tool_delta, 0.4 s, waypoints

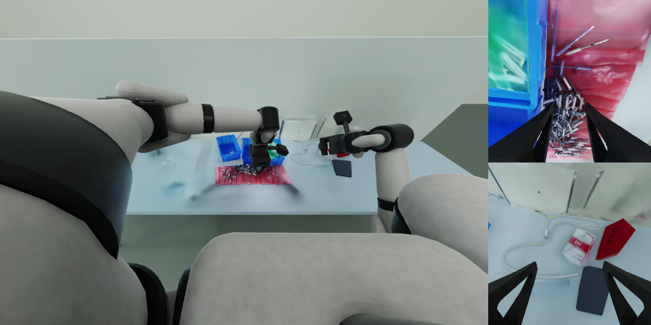R 358 351 443, 10 66 74, 98 -18 3, 89. L 58 432 390, 1 100 0, 12 0 -99, 43. Base. Camera 460, 0 72 70, 100 0 0

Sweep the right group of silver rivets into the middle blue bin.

R500500500500500500500 L501500500500500500486 B500500500
